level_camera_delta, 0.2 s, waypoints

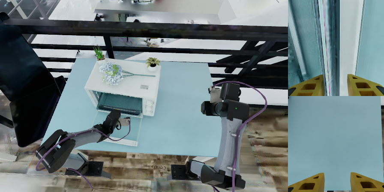R 334 665 342, 2 88 48, 100 0 -5, 26. L -160 900 418, 14 57 81, -10 82 -56, 22. Camera 979, 1 85 53, 100 -1 0

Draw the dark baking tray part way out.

R500500500500499500501 L498499498500498501494
